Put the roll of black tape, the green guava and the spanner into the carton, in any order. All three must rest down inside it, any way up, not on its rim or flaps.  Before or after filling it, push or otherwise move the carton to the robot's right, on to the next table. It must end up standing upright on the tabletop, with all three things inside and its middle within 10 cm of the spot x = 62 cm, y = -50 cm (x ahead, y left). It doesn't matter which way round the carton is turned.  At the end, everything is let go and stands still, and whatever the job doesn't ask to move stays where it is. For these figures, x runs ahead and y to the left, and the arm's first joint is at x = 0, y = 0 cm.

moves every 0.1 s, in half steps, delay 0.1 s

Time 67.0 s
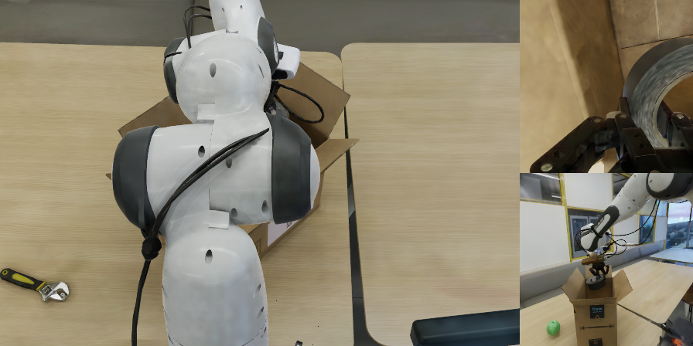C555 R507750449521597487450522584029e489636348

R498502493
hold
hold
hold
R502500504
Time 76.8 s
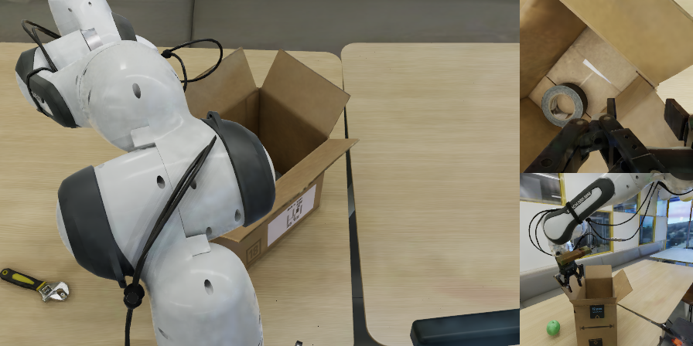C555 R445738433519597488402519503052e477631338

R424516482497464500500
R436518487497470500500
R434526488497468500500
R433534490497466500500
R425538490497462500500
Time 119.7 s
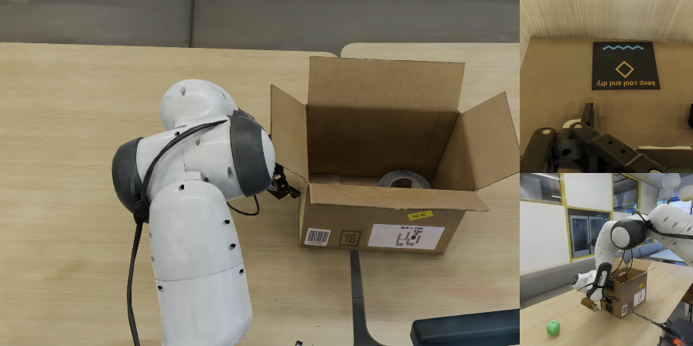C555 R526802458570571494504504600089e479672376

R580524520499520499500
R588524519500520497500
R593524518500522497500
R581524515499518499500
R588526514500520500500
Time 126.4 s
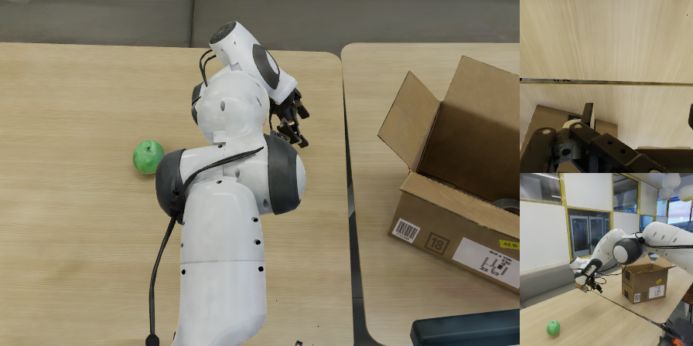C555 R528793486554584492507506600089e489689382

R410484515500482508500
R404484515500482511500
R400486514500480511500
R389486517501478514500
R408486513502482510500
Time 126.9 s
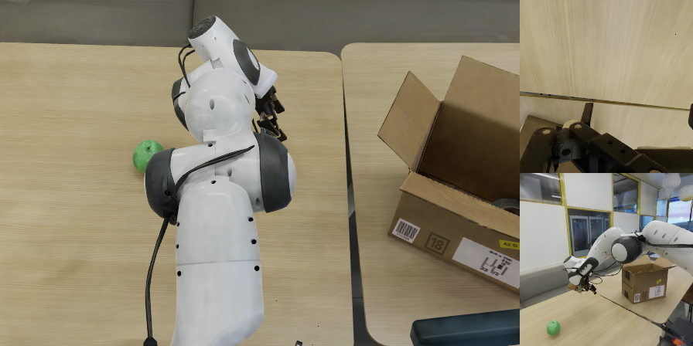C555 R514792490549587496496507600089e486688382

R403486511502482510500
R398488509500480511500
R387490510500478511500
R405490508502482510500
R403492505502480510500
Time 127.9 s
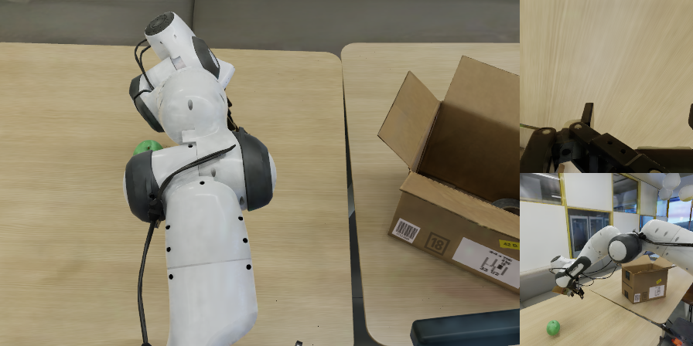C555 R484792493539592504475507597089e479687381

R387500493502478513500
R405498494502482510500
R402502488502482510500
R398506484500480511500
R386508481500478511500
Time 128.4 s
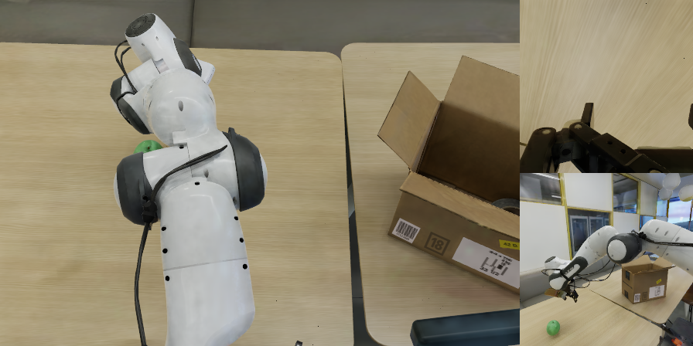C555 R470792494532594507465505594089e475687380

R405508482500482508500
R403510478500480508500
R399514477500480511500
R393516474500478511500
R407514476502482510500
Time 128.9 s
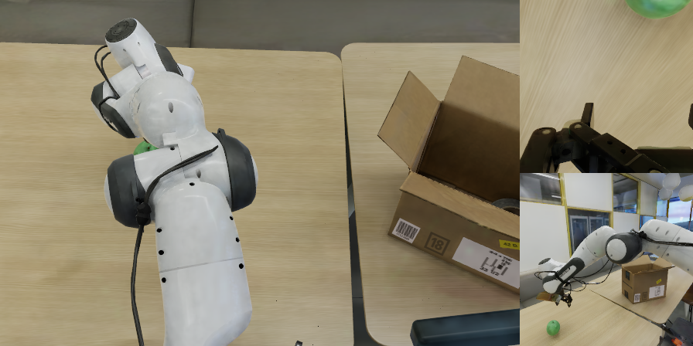C555 R456794492526596509455504589089e472687380

R413514476500484508500
R423512477500486508500
R427512479500486508500
R434512480502488507500
R438510481503488506500
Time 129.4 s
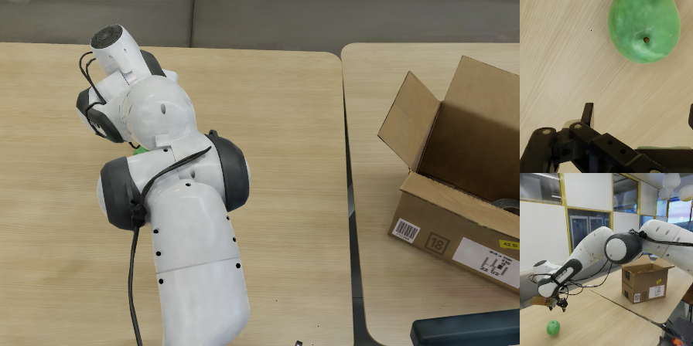C555 R445796490521597510448502586089e470688379

R444510481502490504500
R447508481502490504500
R448508482502492504500
R450506483502492504500
R451506482502492504500
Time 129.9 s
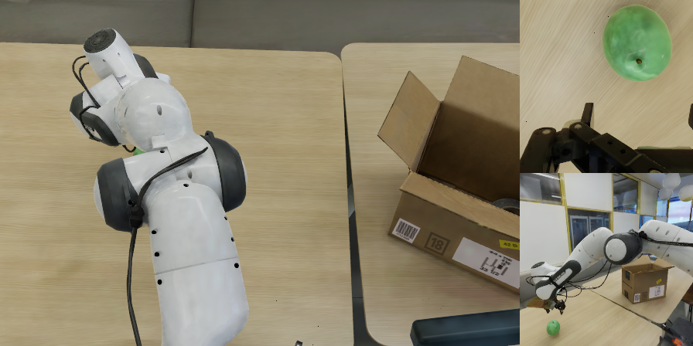C555 R440797489519598511445501584089e469688379

R456506483502492504500
R461506486502494504500
R466504487502494504500
R468504487503496503500
R468502487503496503500
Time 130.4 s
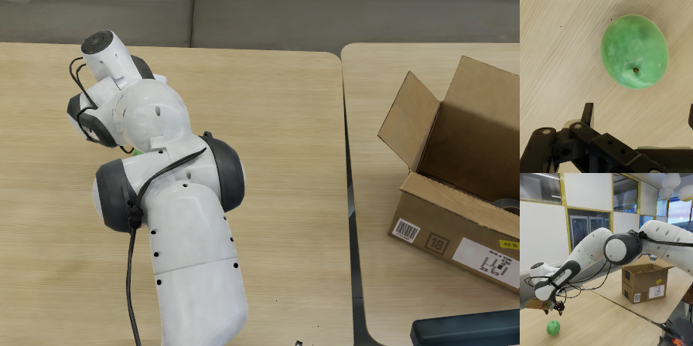C555 R438798488518598511444501583089e468688379

R468502487
R474502487
R483498489
R494494492
R501492496
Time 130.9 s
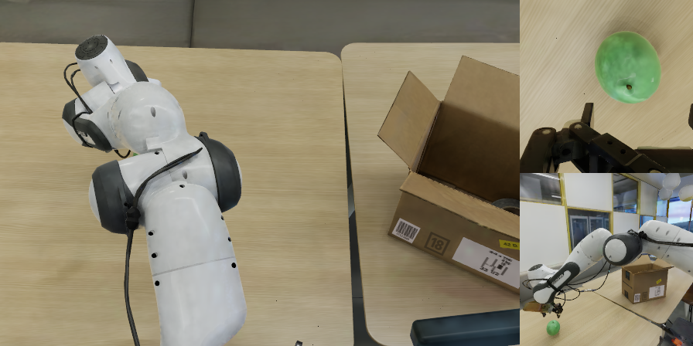C555 R434799487517598512442499581089e467688378

R506490497
R507492498
R506496500
R506500500
hold
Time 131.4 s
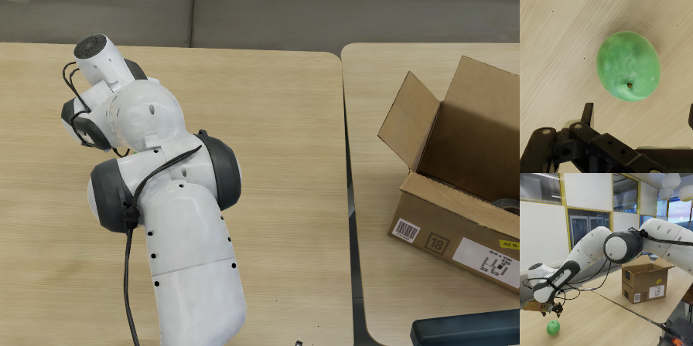C555 R434798487517598513443499582089e467686378

hold
hold
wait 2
R490512493499492501500
R481524485499484501500
R481532485499484501500
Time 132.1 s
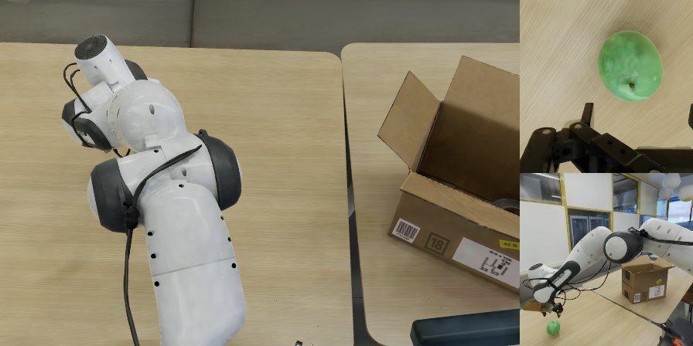C555 R434799486517598513442499582089e467686378

R485534489499488501500
R491546495499490499500
R494556500500492500500
R495564506501492499500
R495558509501494499500
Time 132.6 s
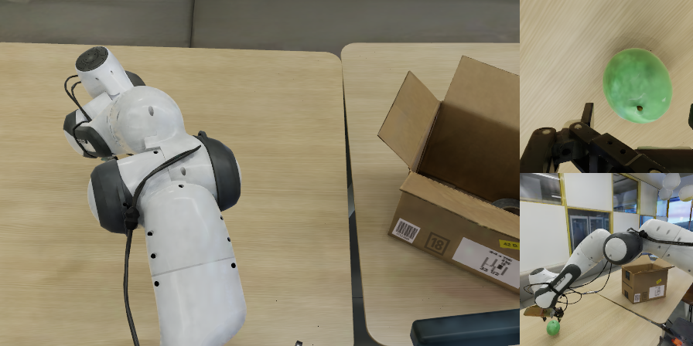C555 R433805483515598512440500580089e467688378

R496550513501494499500
R496542519503494497500
R494536521503494497500
R494532521503494497500
R492532520503494497500
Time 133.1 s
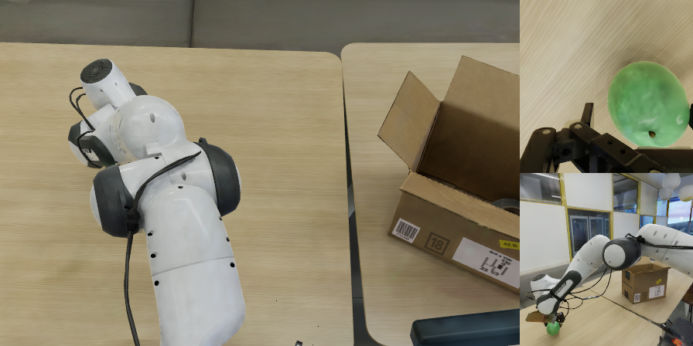C555 R433812482515598511440500580089e467692379

R494532519503494497500
R496532519503494497500
R496528519503494497500
R496522519504494498500
R495516517504494498500
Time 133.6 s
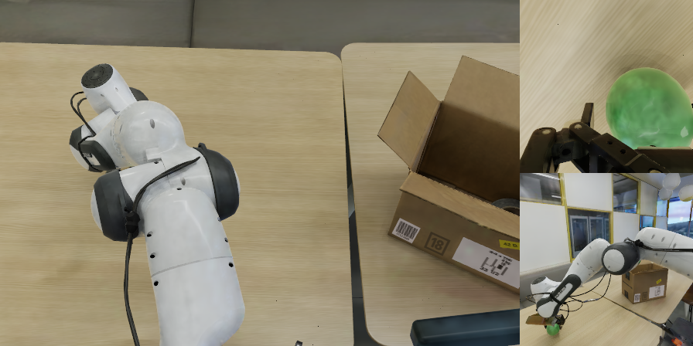C555 R433816482515598511440500580089e466696379

R495512517503494497500
R496512516503494497500
R496512516503494497500
R498510514503494497500
R499504513
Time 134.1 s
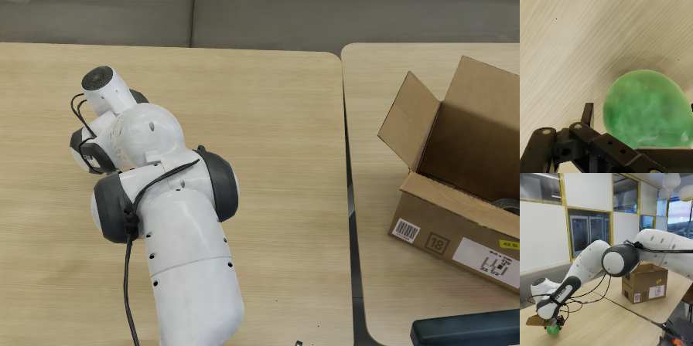C555 R432817483515598512438500579089e466697379

R500500511
R502496507
R503496503
R501496499
R501498496
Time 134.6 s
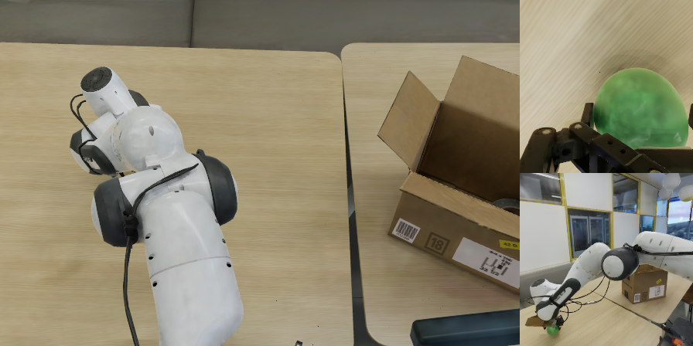C555 R432818485515598514437499578089e465700379

R501498496
R501498496
R501498496
R501498496
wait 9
R500498497499502501460
R500498497499502501460
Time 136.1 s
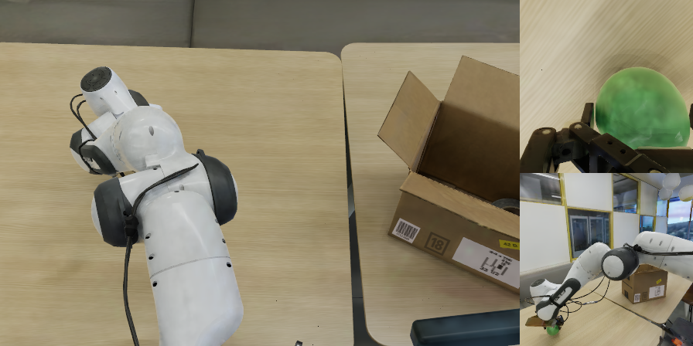C555 R432818485516598513437500578087e465700379

R500498497499502501460
R499500499499502501460
R500504497499502501460
R500504497500502500460
R500504500501500501460
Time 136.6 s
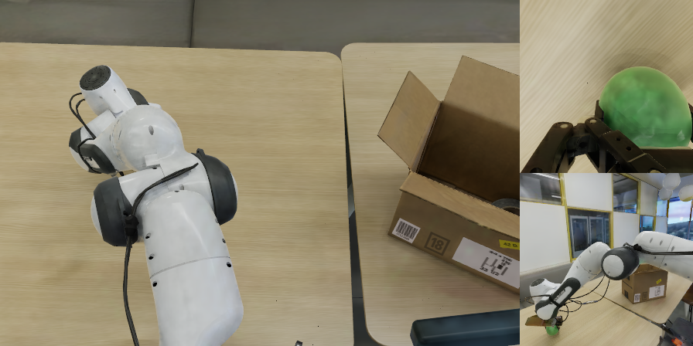C555 R432817485516598513437500578071e465699379

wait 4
R504466501
R510432501
R545400498500508503490
R576378494499516504490
R608378486496522507490
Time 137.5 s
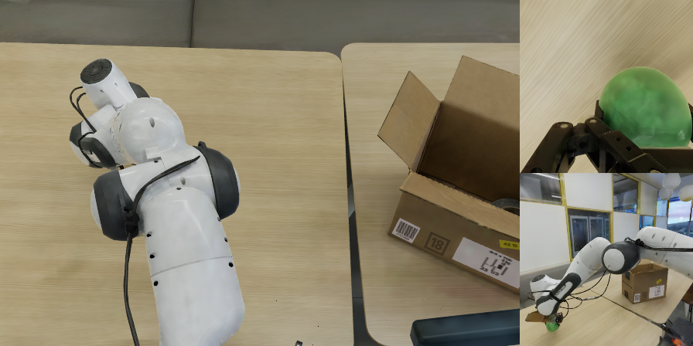C555 R435810486516598514439499579071e467693379

R625384480495526509490
R629392473493526510490
R626398470493526510490
R619400469493524510490
R615398470495524509490
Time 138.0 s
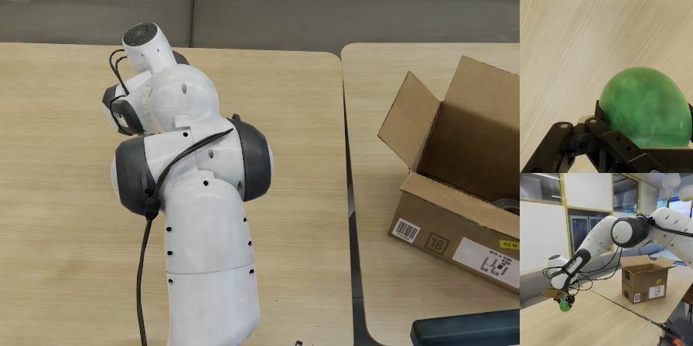C555 R459790486514598511453497588070e479673376

R615398470495522509490
R615396473493522510490
R617396475493522510490
R619396477493522510490
R618398479493520510490
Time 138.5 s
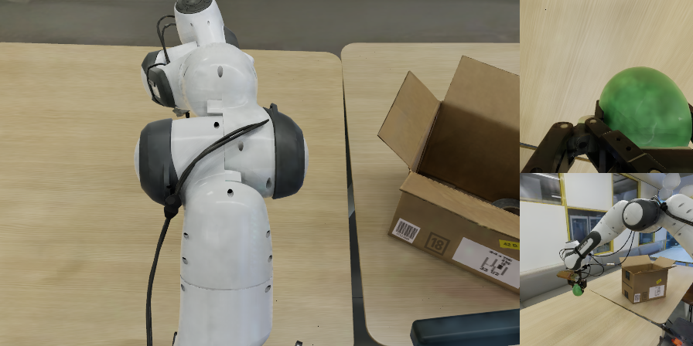C555 R483772484511599507470496595070e489660370

R618398482496520510490
R617402483496522510490
R618402484496522510490
R618406484495524512490
R620406489496524513490
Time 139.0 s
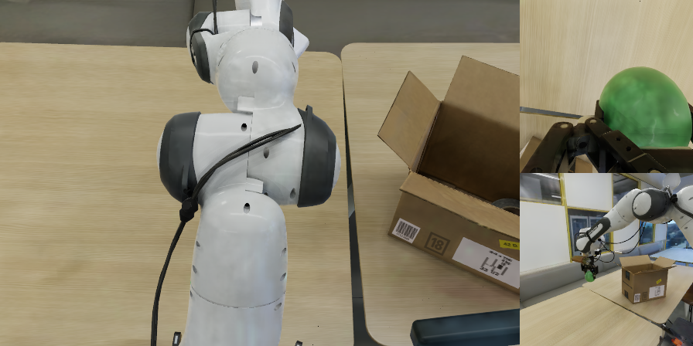C555 R509755480508600504487497599070e498652364

R604418493496522513490
R590430497498518511490
R576440500498516511490
R553456505497510509490
R553458505497510509490
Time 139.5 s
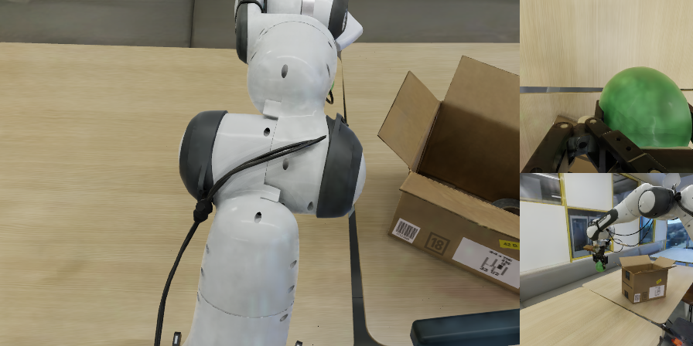C555 R530742477504600502504498600070e504649361

R558456505499512510490
R571454503499516510490
R560462506499514510490
R564466505499514510490
R565470506499514510490
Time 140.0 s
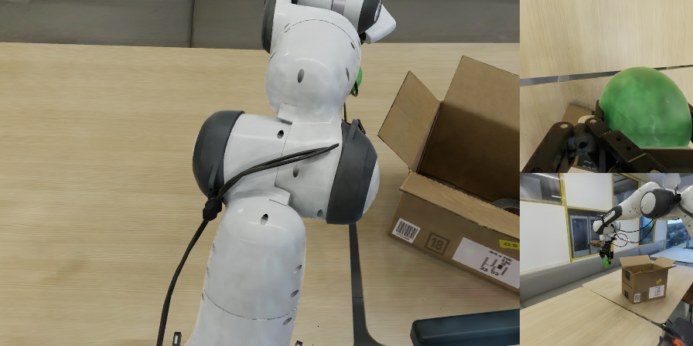C555 R542735474501600500515500599070e508649360

R575470504499514510490
R560476509500512508490
R564480508500510508490
R568484503500510508490
R576484500500510508490
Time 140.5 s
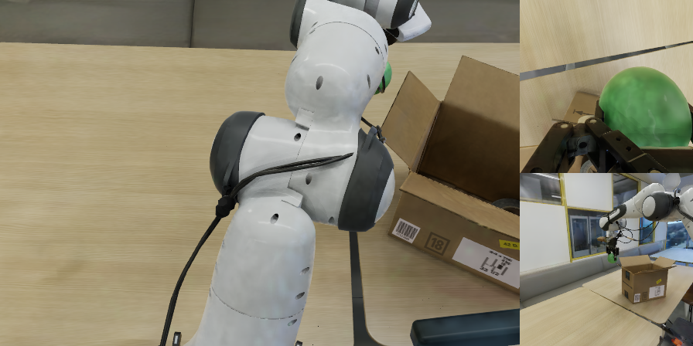C555 R556731470498600500525501597070e513651360

R564486505502506507490
R565492500502506507490
R568498498500506508490
R576502492500508508490
R564502496500506508490
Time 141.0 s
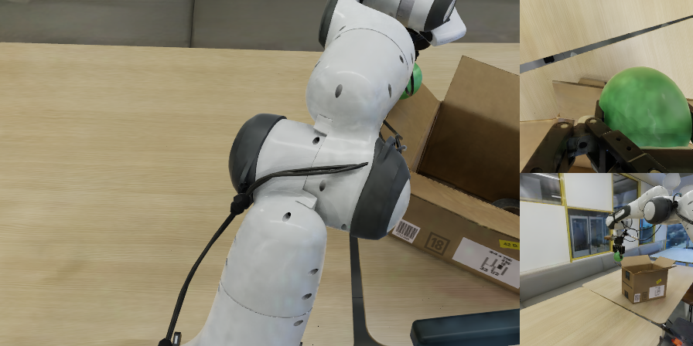C555 R570730466496600499533502594070e518654360

R563510493503506508490
R562518489503506508490
R567524483500508508490
R555520491502504507490
R556526489502506507490
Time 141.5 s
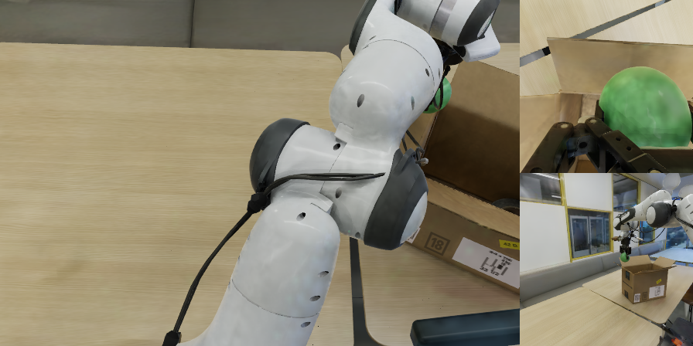C555 R584733460493600499541504591070e524657359

R556530487503506508490
R563534482503508508490
R553528490504506507490
R558530491504506507490
R561532491504508504490
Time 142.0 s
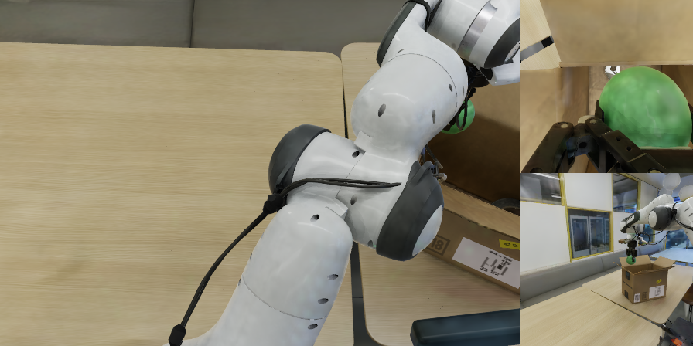C555 R595740452490599498549507587070e529660358

R565534489504510504490
R556530495504508504490
R552528500506506505490
R546526507506504503490
R540524510506504503490
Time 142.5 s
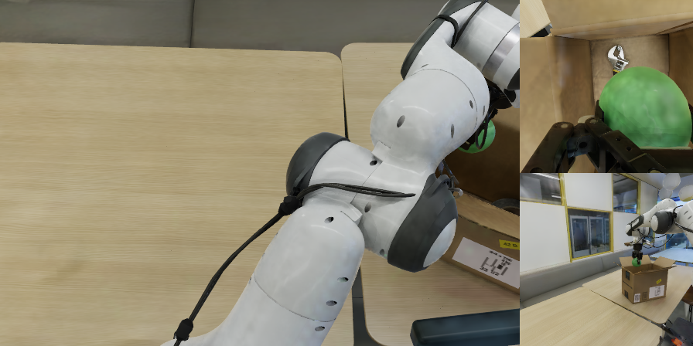C555 R605746445487599498555509583070e534663357

R534520510506502503490
R530516514506500503490
R526512516506500503490
R522508518
R520508516
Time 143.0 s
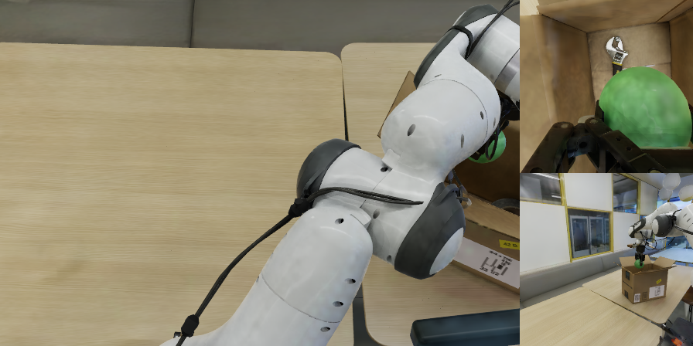C555 R610750443486599499558509581070e537667357

R519508515504498501490
R519508515
R515506516
R511502518506498503490
R506498520506498503490
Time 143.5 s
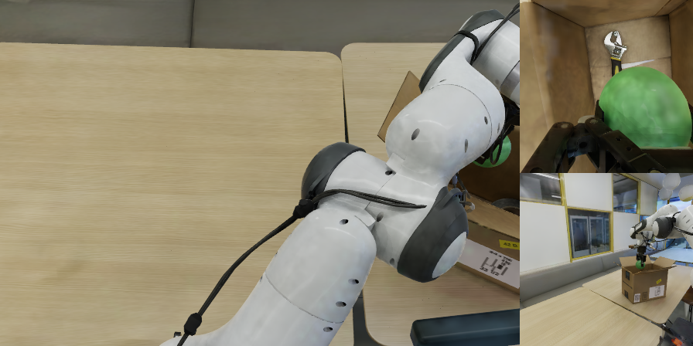C555 R613752441486599499560509580070e539669357

R505496521506496503490
R505496521504496501490
R504498523504496501490
R504496520
R505492515
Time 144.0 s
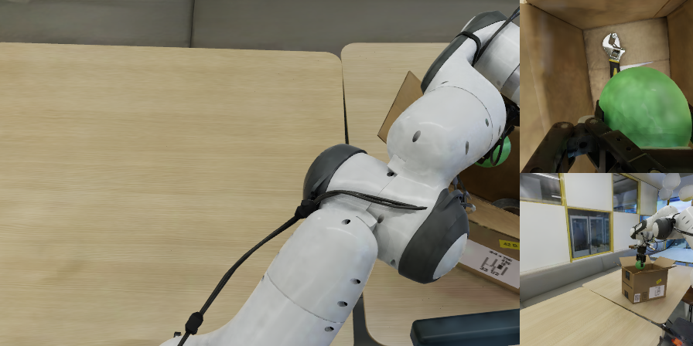C555 R613753442485599500560509580070e539670357

R506488511
R504488507
R500490503
R499496501
hold
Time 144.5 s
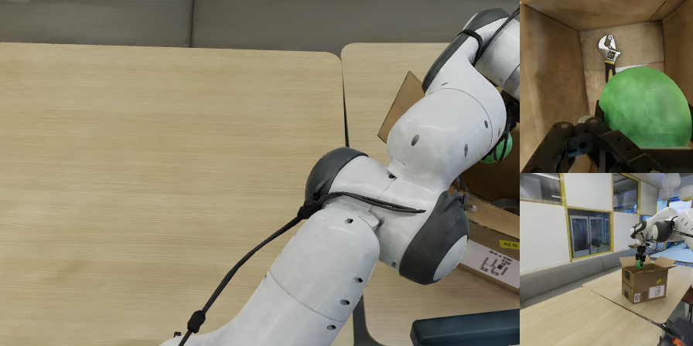C555 R614751444485599501558508581070e540672358

hold
hold
hold
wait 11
R499526499
R497556497
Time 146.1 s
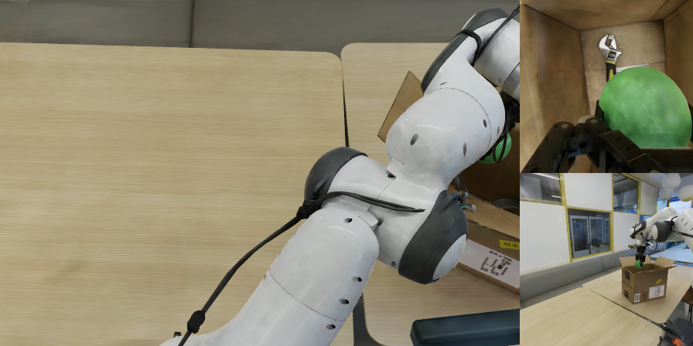C555 R613752444485599501558508581070e540673358

R497568497
R499584499
R499592501
R500598503503500497490
R502574504
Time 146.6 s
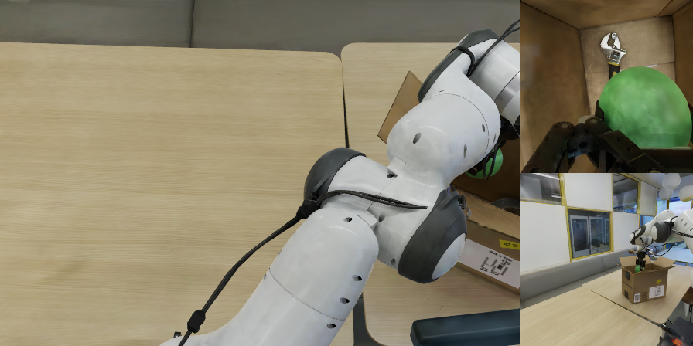C555 R612765443485599500559509580070e540674359

R502574504
R503576506
R504582507
R503594508
R505600510
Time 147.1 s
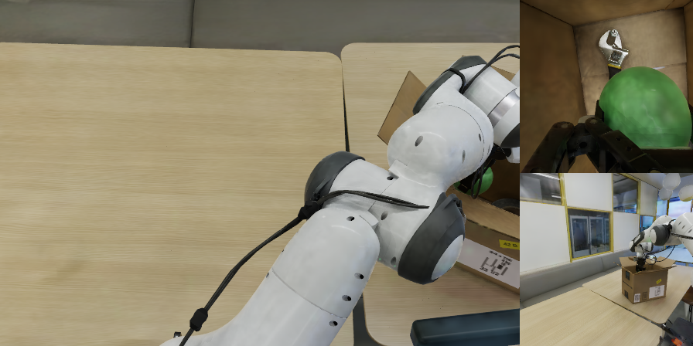C555 R612779442485599500560509579070e541678360

R506596511
R506596511
R508594515
R511586518504498498490
R511564521507498498490
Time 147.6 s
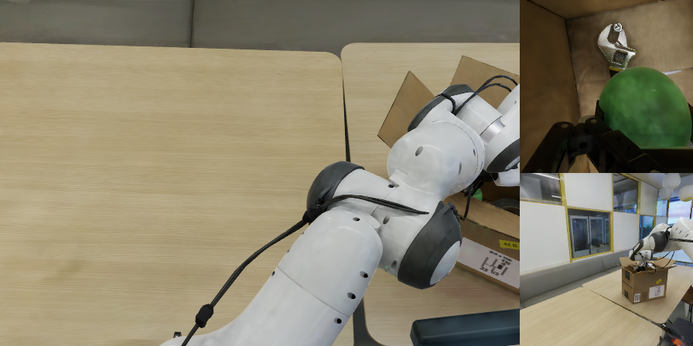C555 R611797440485599499560510579070e542686362

R512554522507498498490
R512546522507496498490
R512542522504496498490
R511540521504496498490
R512538519506498500490
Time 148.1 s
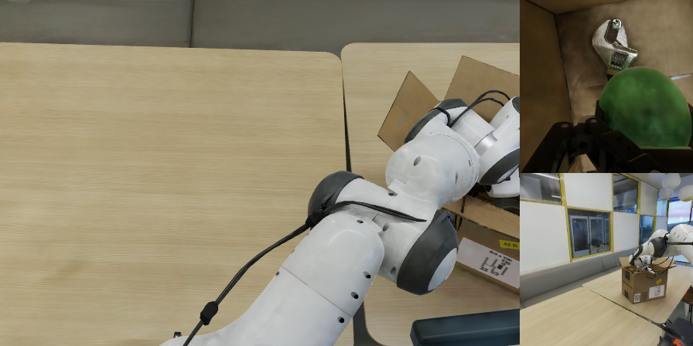C555 R611806441485599499560510579070e543693363

R511534518506498500490
R511530518506498500490
R512526517507498498490
R512526517507498498490
R512524517506498500490
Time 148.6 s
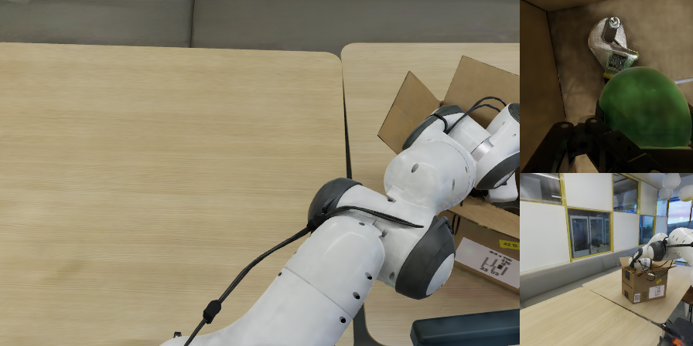C555 R611811441485599499560510579070e543697363

R510518515
R510514515
R510510512
R510506512
R509506511
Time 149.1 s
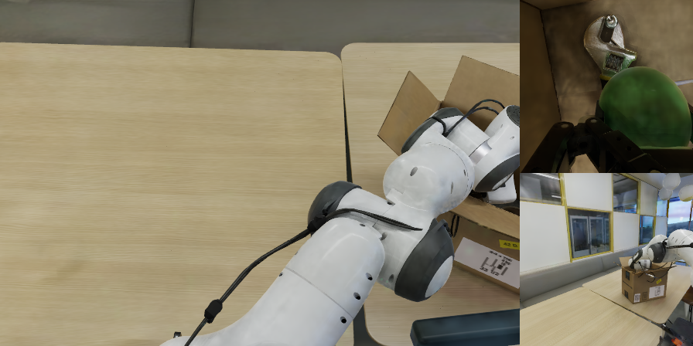C555 R611813442486599500560509580070e543700363

R507506510
R506506508
R504504507
R502502504
hold
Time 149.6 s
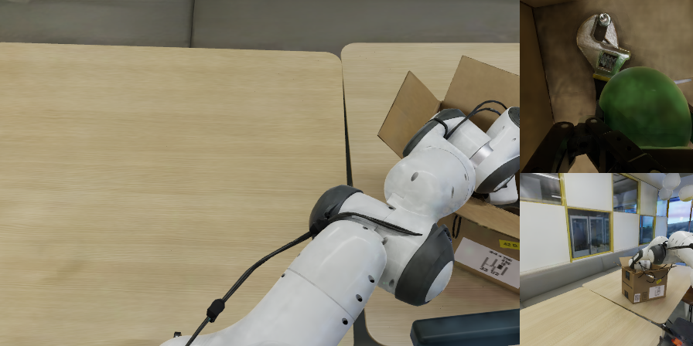C555 R612814443486599501560507580070e544702363

hold
R497498500
R496498499
hold
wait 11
R499496499499500499516
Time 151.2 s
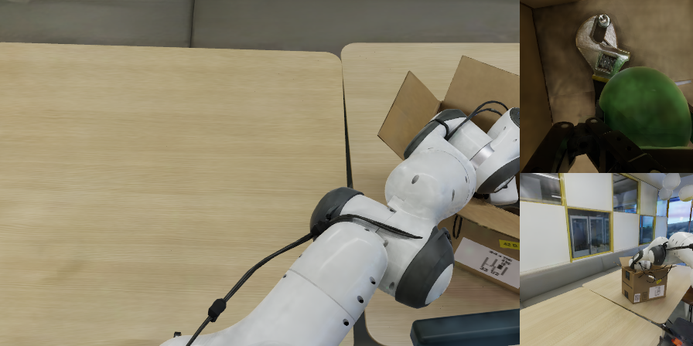C555 R612814443485599502559508580070e544703363

R500496500499500499516
R500498500500500497516
R503498500500500497509
hold
R506500500
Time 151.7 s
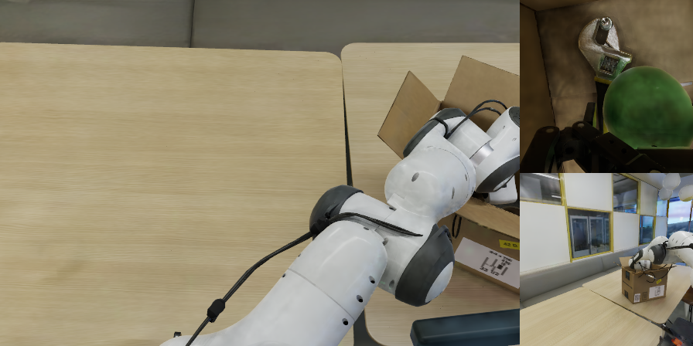C555 R611813443485599501559508580086e544702363

R506502500
R504502498
R503502500
hold
hold
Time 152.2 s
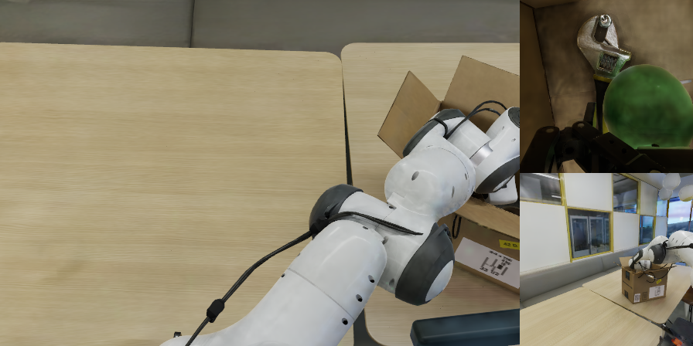C555 R612814443486599502559507580086e544701363

R501466501
R500432500
R500392500
R496362496
R490348490
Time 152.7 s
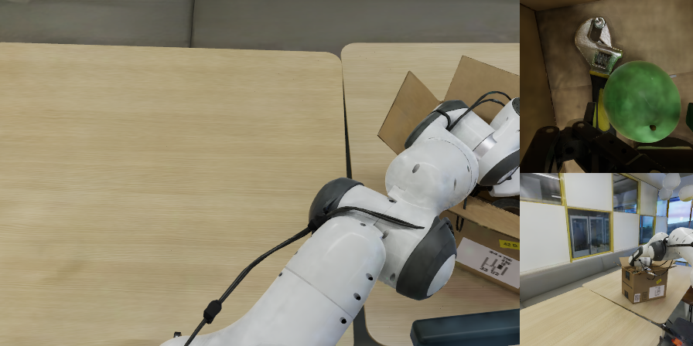C555 R614805444488599503559505580086e543695363

R485344486496500504500
R482348484495500506500
R482352484495500506500
R484356485496500504500
R488358486
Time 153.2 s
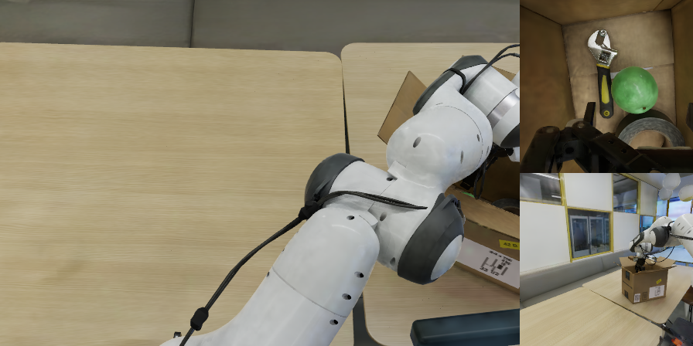C555 R614775445487599503559505581086e540677360

R488358486494502503500
R490358488494502503500
R493366490494502503500
R497374494
R501418499
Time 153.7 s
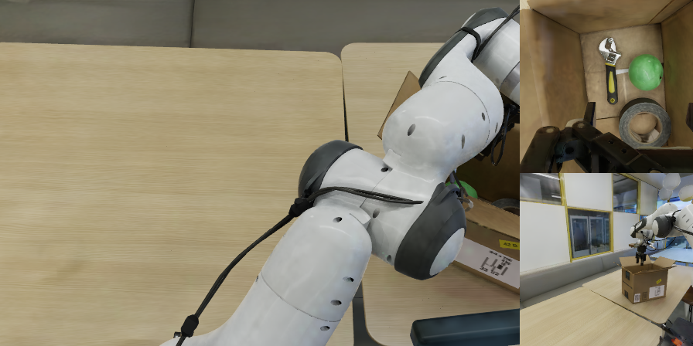C555 R612747443485599503559506581086e538667357

R506458500
R506492500
R507506498
R507508498
R508508500
